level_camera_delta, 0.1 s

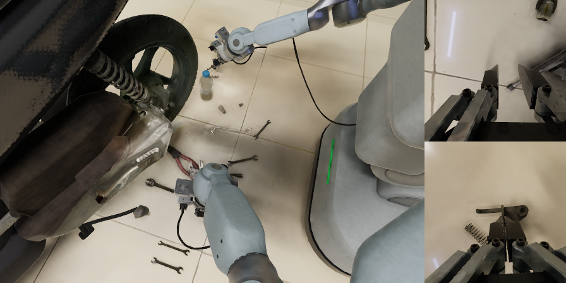R 8 922 881, -34 87 37, 74 0 67, 3. L -45 880 189, -15 99 1, 12 1 99, 23. Camera 956, 0 89 46, 100 0 0

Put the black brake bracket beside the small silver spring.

R501516503500501499497 L547501548500493500501
